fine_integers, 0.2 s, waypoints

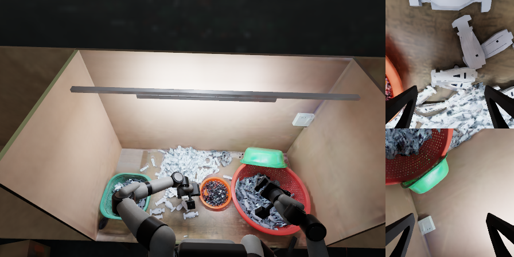R 277 -264 418, 77 1 -64, 33 85 41, 89. L 370 71 48, 1 1 -100, -17 99 1, 83. Camera -91 66 1234, 63 -1 -77, 1 -100 2
27733,-26359,41792,6175,22023,3014,8899,36958,7097,4782,-2646,31214,125,8295

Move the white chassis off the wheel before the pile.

27733,-26360,41792,6175,22023,3014,8899,36789,7457,4092,-2537,31299,103,8418
